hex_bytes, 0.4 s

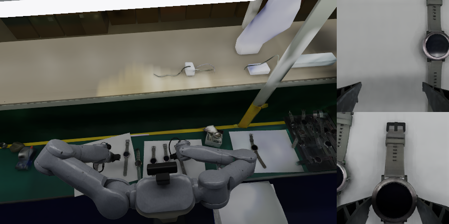R 53 1281 438, -4 98 20, 97 -1 24, 45. L -386 1263 413, 0 98 20, 100 -1 3, 65. Camera 1339, -2 85 52, 100 2 0

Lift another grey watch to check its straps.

7F77FE8057FF8008009CA86134A8217ED80082E345
